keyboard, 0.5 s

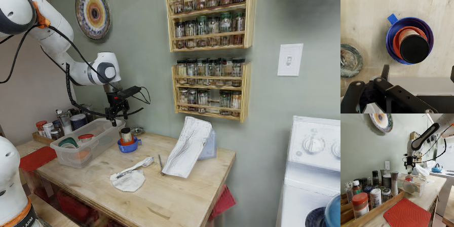R -286 371 899, 2 100 0, -42 0 -91, 88. Camera 524, -3 35 93, 100 8 0

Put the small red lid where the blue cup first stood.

> a66 w4 k4 q1
